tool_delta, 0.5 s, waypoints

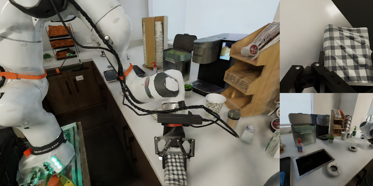R 77 460 279, -10 71 -70, -99 -1 13, 67. Camera 484, -4 49 87, 100 9 0

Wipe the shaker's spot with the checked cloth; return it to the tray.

R497502500502500500460
